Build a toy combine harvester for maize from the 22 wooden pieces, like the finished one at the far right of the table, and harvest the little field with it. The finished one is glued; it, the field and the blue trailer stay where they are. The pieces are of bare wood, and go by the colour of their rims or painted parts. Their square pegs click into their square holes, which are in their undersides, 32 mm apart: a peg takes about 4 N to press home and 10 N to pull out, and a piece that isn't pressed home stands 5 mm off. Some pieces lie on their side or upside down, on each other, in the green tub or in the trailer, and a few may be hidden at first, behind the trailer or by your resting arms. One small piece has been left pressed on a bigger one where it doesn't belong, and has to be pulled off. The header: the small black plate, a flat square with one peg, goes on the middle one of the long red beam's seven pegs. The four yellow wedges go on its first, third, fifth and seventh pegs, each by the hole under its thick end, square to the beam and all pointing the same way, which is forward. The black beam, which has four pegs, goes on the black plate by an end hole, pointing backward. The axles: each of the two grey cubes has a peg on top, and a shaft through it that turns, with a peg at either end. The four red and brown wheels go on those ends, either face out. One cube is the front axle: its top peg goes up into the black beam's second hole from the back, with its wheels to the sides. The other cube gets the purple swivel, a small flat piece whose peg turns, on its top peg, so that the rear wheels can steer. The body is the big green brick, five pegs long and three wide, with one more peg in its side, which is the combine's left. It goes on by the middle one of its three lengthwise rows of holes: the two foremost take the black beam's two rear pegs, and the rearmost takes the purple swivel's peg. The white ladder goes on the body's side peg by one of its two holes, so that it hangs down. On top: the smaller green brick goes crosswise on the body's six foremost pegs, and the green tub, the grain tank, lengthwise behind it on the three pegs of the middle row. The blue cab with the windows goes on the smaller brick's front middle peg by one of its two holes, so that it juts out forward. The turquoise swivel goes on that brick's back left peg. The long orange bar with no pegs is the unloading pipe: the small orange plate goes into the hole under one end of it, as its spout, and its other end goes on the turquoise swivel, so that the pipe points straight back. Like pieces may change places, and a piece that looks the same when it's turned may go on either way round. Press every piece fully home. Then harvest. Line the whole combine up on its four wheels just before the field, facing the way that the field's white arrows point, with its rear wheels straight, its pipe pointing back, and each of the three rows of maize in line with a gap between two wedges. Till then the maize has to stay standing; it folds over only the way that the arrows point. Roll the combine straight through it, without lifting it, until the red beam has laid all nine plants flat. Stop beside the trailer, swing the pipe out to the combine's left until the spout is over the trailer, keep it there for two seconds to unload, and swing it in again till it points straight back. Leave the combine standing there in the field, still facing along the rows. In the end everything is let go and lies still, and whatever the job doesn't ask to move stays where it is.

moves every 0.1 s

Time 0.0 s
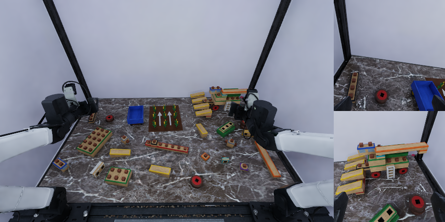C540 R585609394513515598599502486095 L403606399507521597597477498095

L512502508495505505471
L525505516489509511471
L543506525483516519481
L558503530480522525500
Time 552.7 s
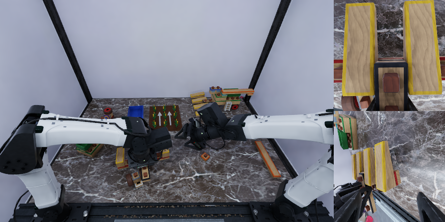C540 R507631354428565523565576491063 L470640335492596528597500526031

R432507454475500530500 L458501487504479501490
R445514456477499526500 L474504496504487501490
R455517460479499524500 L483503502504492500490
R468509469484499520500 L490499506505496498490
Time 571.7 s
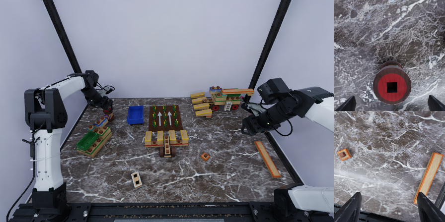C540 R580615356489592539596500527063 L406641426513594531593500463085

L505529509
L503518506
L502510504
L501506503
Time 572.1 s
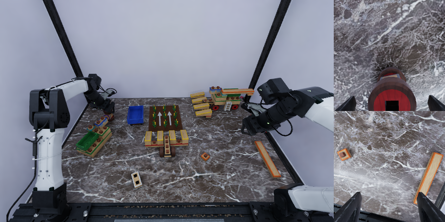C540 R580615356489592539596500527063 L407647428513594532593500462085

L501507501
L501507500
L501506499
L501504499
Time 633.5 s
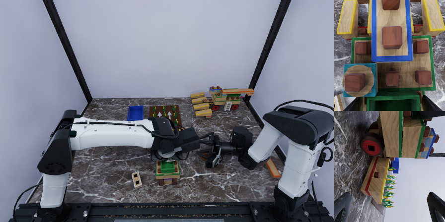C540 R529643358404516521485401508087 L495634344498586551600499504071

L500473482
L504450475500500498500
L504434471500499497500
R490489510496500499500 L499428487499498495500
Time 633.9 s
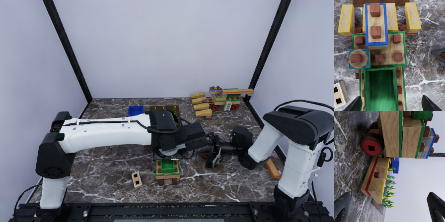C540 R529643358404516521485401508087 L499622338504586551600494501071

R480478521492501498500 L492432504499497496500
R470454528487501497500 L469452527496498501500
R464436528483501496500 L451469543495499506500
R464432516475502493500 L433485549493502510500
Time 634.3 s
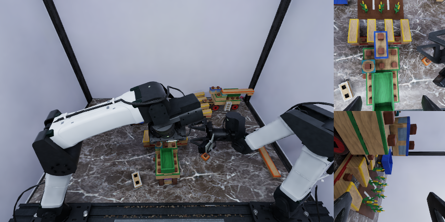C540 R519626367403517520486402512087 L495605345507587549599490503071

R466439506468503489500 L426483546493505508500
R456464498458504482500 L425478535494509504500
R447484496451506477500 L427477529495511501500
R440504488448508472500 L430483524496512500500
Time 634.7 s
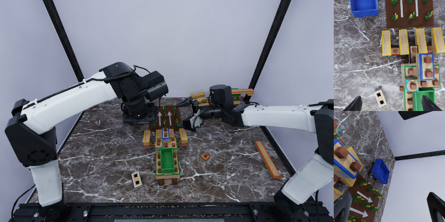C540 R502605369405529513477411539087 L470601358500591541600499501071

R440521482447511468500 L431489522497513499500
R448530468450513463500 L431494516498513499500
R455527458454515461500 L431496512499514498500
R468524444461517458500 L432497504501515497500
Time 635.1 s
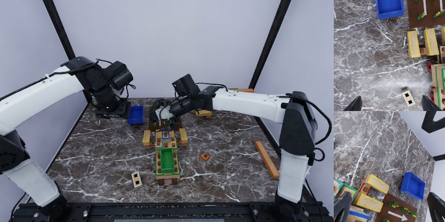C540 R479608361419558499460445573087 L445601363500594535600502495071

R478523434465518456500 L433500499502517496500
R491540431472518455500 L435505492504518496500
R499556434477517456500 L438509487506519496500
R507576448484515461500 L455520488508517497500
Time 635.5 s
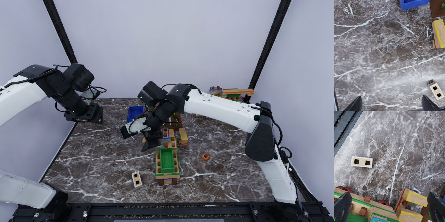C540 R468618340444582489455481587087 L420605359504594534599501486071

R506583463490513467500 L471528492508516497500
R504575475495511476500 L490529500508513498500
R500567480498509482500 L500526506507510497500
R499552486499506489500 L504513511508506497500
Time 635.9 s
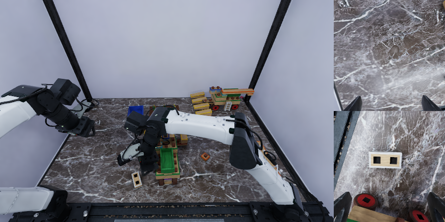C540 R469641331467593486460499592087 L414615355508594533597501475071

R493539490501504495500 L504503511508503496500
R493521496 L504495510508502496500
R493509500 L503494508507501497500
R495503501 L502496506505500497500
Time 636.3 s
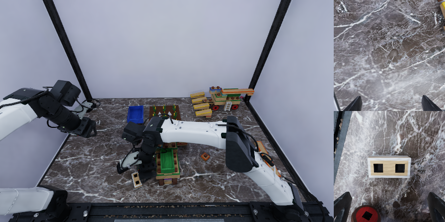C540 R468648329470594488463500593087 L415616357509593536596501473071

R498502500 L501497505504500497500
R499503499 L501498504504499498500
R500503498 L501498502
R500502498 L501499501
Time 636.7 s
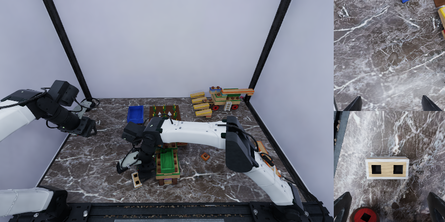C540 R467649330469594488463499593087 L415615358511591540596500473071

R500501498
hold
hold
hold
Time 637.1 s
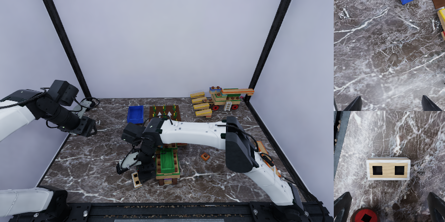C540 R467649329469594488463499593087 L415615358511591540596500473071

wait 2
R498505499
R497510498
R494518496499500500500
R492524495
R490529495
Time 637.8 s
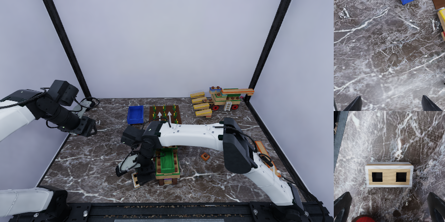C540 R466653328469594488463499593087 L415615358511591540596500473071

R490530496
R490526497
R491520498
R493512499
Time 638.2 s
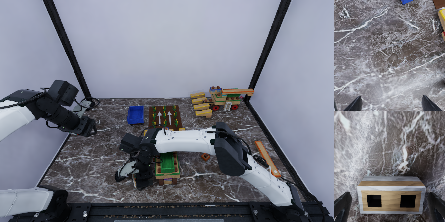C540 R464661327470595488463500593087 L415615358511591540596500474071

R495506500
R497502500
R498502500
R499502500
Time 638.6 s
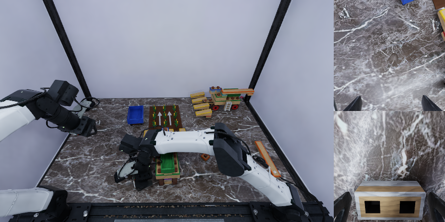C540 R463661327469594488463500593087 L415615358511591540596500474071

R499502500
R500502500
R500502500
hold
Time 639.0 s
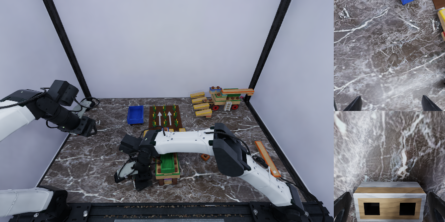C540 R463662327469594488463500593087 L415615358511591540596500474071

hold
hold
hold
hold
R499499500500500501460 L500501500499501500505
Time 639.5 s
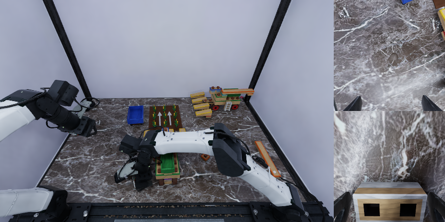C540 R463662327469594488463500593080 L415615358511591540596500474072

R499499500500500501460 L500500500499501500505
R500499500500500501460
R501499500500500500460
R501499500500500500460 L500498501
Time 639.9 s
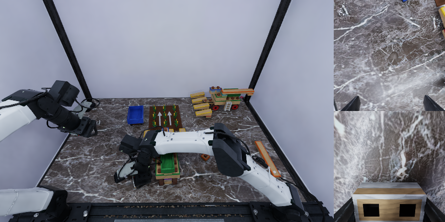C540 R462662327469594488463499593063 L415616357511592539596500474075

R501499500500500500460 L500498501
L501498501
L501498501
R501482500 L501498501
R501465500500501501490 L500498501
R500440502500502504490 L501498501
R497416505500504508490 L501498501
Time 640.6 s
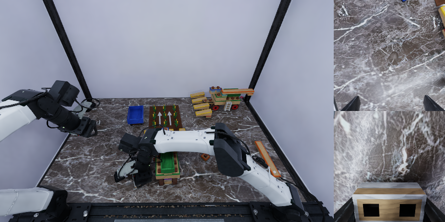C540 R463658327470595488463501593063 L415616357511592539596500473075

R498397506500505511490 L501498501
R503387506500505513490 L500498501
R512387503499505513490 L501498501
R521393501498505512490 L501498501
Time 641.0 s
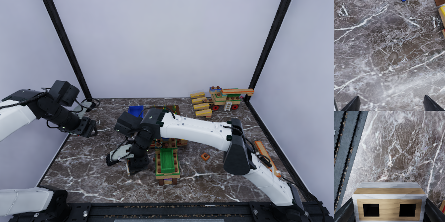C540 R460635328459591490467495594063 L415616357511592539596500473075

R529400500498506510490 L501498501
R532404499498506510490 L500498501
R537406496498506511490
R543409494497505511490
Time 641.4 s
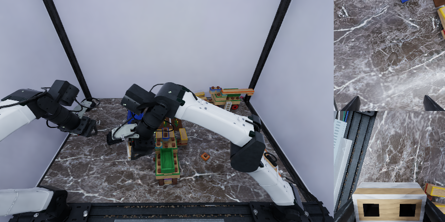C540 R467606328449586492473492596063 L415615358511591539596500473075

R540416501491512513490 L510490509505503497500
R532419509486518516490 L520479517509506495500
R516440521478525517490 L538470530516511490500
R503457529473528516490 L554466539522516486500
